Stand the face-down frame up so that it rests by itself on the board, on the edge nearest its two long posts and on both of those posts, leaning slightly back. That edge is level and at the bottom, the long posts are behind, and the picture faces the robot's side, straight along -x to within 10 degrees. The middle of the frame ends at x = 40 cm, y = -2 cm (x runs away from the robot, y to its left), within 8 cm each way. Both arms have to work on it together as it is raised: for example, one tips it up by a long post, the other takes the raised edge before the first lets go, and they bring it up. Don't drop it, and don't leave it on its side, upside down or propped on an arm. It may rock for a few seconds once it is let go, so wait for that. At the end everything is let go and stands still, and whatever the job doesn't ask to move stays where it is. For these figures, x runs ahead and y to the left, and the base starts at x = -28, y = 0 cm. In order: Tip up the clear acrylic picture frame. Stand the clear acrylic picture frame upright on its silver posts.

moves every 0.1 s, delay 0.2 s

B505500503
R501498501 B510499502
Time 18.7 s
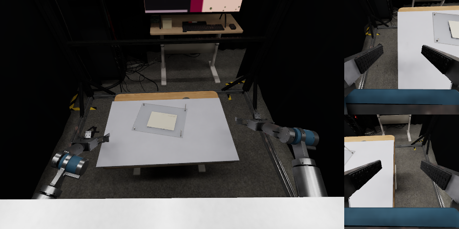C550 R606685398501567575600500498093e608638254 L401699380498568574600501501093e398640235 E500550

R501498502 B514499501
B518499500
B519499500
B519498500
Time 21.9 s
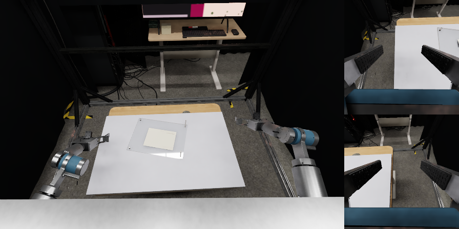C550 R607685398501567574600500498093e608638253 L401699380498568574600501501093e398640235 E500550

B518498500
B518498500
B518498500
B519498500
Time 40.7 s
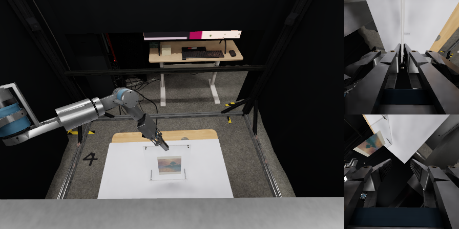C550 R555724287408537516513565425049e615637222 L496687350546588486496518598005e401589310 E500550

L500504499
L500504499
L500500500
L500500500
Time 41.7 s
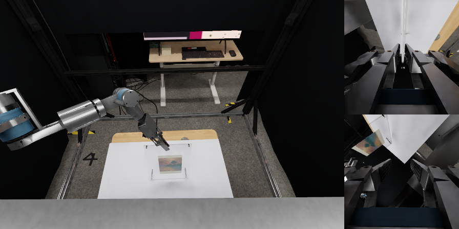C550 R555724287408537516513565425049e615637222 L497687351547587486496517598031e402592309 E500550

L497494501500500500527e498505497
L494490502500500500517e495504497
L486483503500500500508
L481476504
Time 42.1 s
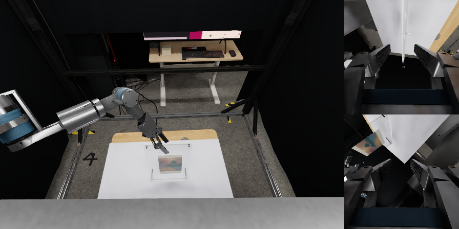C550 R555724287408537516513565425049e615637222 L496685351547587486496517598068e399592309 E500550

L476475505
L472477505
L473483504e480499496
L475487503e483503494
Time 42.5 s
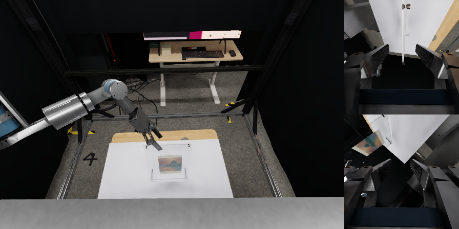C550 R555724287408537516513565425049e615637222 L486676352547587486496518598069e392590309 E500550

L480493501
L486496501
L493497501
L498499500
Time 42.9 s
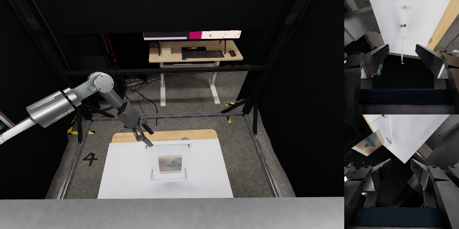C550 R555724287408537516513565425049e615637222 L478672353547587486496518598069e386589307 E500550

hold
hold
hold
hold
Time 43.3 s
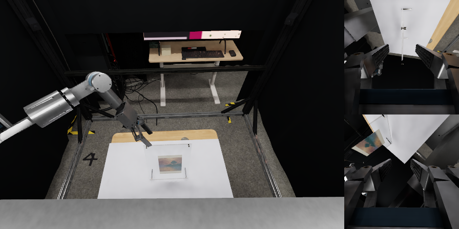C550 R555724287408537516513565425049e615637222 L478672353547587486496518598069e385589307 E500550

hold
hold
hold
hold
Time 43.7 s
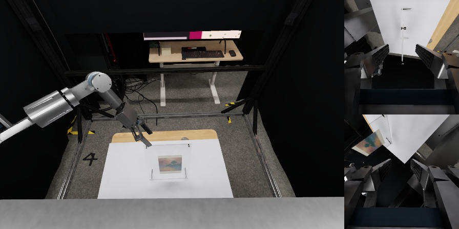C550 R555724287408537516513565425049e615637222 L477672353547587486496518598069e385589307 E500550

hold
hold
hold
hold
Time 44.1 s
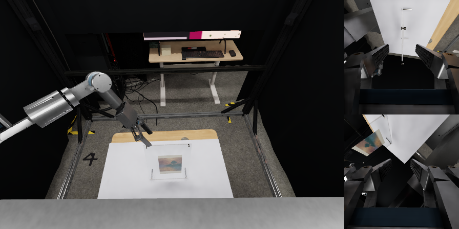C550 R555724287408537516513565425049e615637222 L477672353547587486496518598069e385589307 E500550

hold
hold
hold
hold
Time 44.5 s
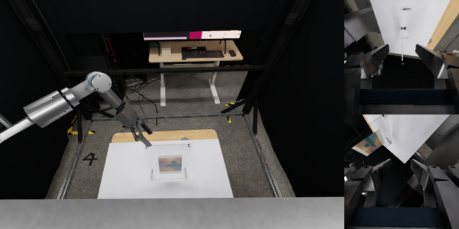C550 R555724287408537516513565425049e615637222 L477672353547587486496518598069e385589307 E500550

done
